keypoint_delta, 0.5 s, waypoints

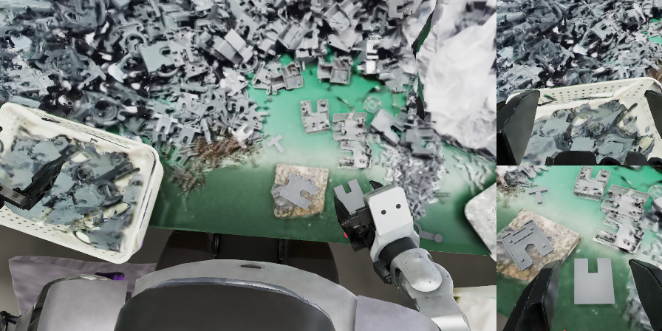R 158 670 67, -30 64 71, 93 1 38, 55. L -268 541 109, 38 58 73, 89 -1 -45, 81. Camera 723, 0 99 16, 100 0 0

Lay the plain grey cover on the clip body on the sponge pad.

R505537497495501495502501500 L500500500
